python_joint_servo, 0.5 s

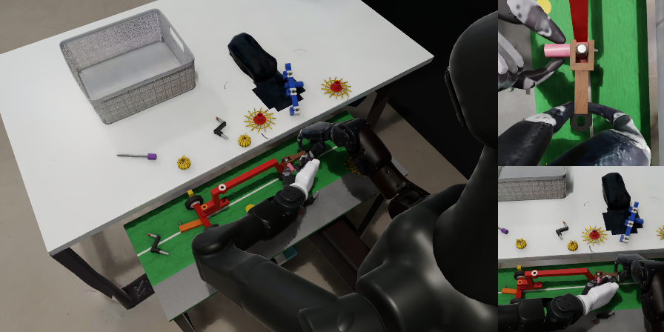R joints -29 3 0 9 -86 7 58, 475 -98 -37, -3 30 -95, 100 1 -3, 13, tips 1 92 166, -1 127 182, -14 93 121, -32 100 124, -51 106 119. L joints -49 20 -84 7 118 -4 -16, 452 -39 -37, 91 3 -42, -10 -96 -28, 13, tips -3 104 161, -4 143 167, 12 111 112, 28 109 113, 48 110 110. Camera -14 345 882, 48 -26 -84, -47 -88 0
right.servo_j([-0.509, 0.057, 0.000, 0.154, -1.497, 0.117, 1.010])
right.gripper.move(0.013)
right.move_thumb(0.001, 0.092, 0.166)
right.move_index(-0.001, 0.127, 0.182)
right.move_middle(-0.014, 0.093, 0.121)
right.move_ring(-0.032, 0.100, 0.124)
right.move_little(-0.051, 0.106, 0.119)
left.servo_j([-0.852, 0.340, -1.469, 0.115, 2.068, -0.074, -0.277])
left.gripper.move(0.013)
left.move_thumb(-0.003, 0.104, 0.161)
left.move_index(-0.004, 0.143, 0.167)
left.move_middle(0.012, 0.111, 0.112)
left.move_ring(0.028, 0.109, 0.113)
left.move_little(0.048, 0.110, 0.110)

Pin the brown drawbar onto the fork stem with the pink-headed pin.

right.servo_j([-0.509, 0.060, 0.004, 0.153, -1.495, 0.113, 1.012])
right.gripper.move(0.000)
left.servo_j([-0.850, 0.343, -1.467, 0.091, 2.065, -0.090, -0.311])
left.gripper.move(0.029)
left.move_thumb(-0.004, 0.101, 0.162)
left.move_index(-0.004, 0.146, 0.168)
